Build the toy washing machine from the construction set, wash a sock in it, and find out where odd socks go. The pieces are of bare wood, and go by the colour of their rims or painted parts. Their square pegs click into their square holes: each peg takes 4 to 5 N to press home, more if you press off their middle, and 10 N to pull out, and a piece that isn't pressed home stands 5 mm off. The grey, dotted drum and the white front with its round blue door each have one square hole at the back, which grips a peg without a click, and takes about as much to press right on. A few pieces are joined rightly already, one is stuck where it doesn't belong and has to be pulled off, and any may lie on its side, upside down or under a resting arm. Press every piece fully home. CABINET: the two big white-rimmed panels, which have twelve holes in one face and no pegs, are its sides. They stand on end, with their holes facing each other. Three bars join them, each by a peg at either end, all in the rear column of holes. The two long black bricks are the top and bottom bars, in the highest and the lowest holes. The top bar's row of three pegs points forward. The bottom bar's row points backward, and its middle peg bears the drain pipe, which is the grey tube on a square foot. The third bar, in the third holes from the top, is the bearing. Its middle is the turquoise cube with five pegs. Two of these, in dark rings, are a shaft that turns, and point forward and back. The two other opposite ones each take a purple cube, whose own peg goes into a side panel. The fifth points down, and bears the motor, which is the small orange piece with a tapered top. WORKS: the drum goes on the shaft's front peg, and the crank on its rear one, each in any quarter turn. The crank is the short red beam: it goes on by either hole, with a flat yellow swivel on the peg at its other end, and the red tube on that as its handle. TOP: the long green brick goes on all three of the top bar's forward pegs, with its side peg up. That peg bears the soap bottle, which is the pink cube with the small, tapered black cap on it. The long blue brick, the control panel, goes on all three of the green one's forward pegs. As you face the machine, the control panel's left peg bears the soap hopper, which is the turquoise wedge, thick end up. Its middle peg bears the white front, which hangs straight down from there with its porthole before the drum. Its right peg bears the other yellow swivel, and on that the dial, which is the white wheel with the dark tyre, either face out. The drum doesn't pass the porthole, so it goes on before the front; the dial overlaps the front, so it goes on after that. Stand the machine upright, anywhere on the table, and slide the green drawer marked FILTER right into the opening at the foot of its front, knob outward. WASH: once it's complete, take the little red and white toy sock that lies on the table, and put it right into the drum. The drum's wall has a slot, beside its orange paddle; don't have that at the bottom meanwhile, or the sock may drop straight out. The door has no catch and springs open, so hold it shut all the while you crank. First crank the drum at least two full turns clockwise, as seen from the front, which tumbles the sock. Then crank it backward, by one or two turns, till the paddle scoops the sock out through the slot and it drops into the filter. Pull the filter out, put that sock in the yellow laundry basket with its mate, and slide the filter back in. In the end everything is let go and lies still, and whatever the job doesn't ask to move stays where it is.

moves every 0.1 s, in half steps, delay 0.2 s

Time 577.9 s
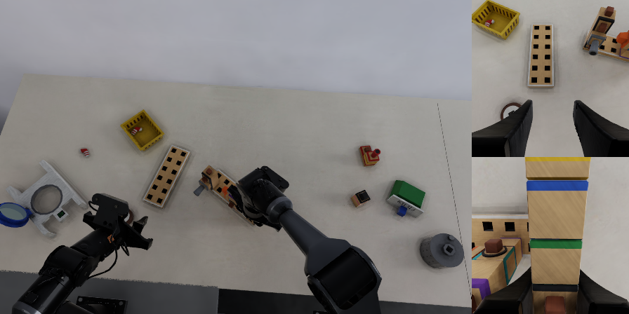C568 R510727301500600501577500437031 L438705295523579557592501462044

R514540478486498491490
R513540476487498493490
R513540476489500491490
R514540478489500491490
R515540475486500491490
R515540475486498491490
R515540475487498490490
R514540478487500490490
R509522486492500494490
R504506496497498497490
R503500500499498499490
R500496503501500499490
hold
hold
R501498501500498500518
R501498501500498500518
R501498501501498499515
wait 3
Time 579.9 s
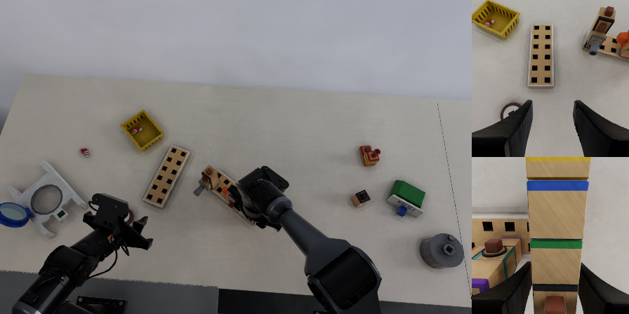C568 R510727301500600501578500437047 L438705295523579557592501462044

hold
hold
hold
hold
hold
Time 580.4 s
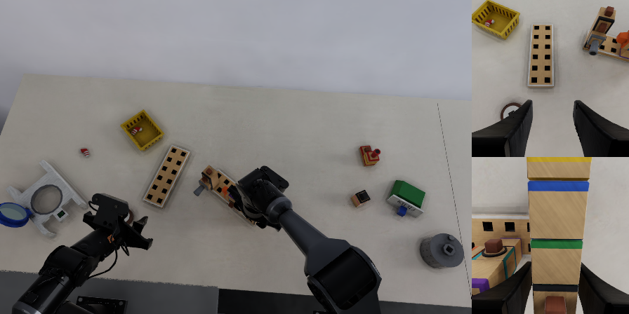C568 R510727301501600502578500437047 L438705295523579557592501462044

R499468499506500506508
R499436499513500510508
R503398503521498516500
R508376506525498517500
R543414547521484510500
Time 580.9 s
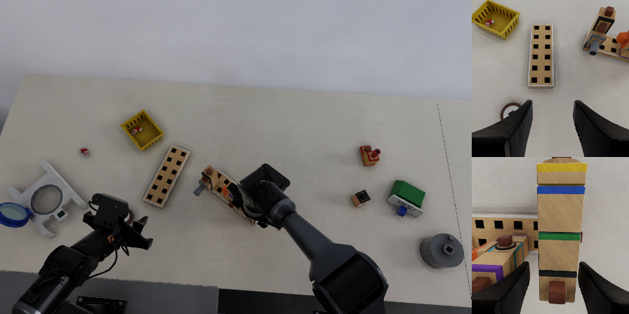C568 R510720302497600507578507438055 L438705295523579557592501462044

R575454592517472503500
R603484618514466497500
R616496619511464495500
R621502611511462492500
